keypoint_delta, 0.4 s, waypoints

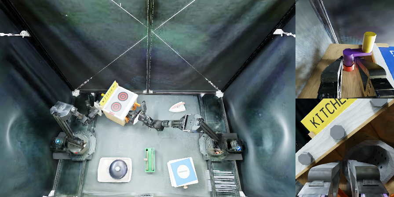R -146 1117 438, -90 2 44, 35 62 70, 8. L -281 1144 539, 57 19 80, 9 -98 16, 21. Camera 1231, 1 90 44, 100 -1 0

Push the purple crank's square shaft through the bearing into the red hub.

R500501499502505505496495495 L504500497505519493508478500
